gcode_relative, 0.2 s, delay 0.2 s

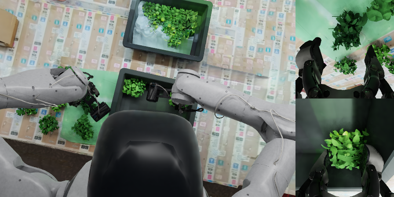R 347 -106 53, 0 0 -100, 99 -12 0, 57. L 307 253 91, 1 0 -100, -73 68 0, 76. Camera 136 -7 1276, 16 2 -99, 11 -99 0

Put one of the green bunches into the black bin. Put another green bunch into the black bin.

T1 G91 G1 X0.2 Y-0.7 Z36.0 A-0.1 B0.0 C1.0 S57.9
T2 G91 G1 X-6.4 Y0.6 Z-17.0 A0.2 B0.2 C-0.1 S76.1
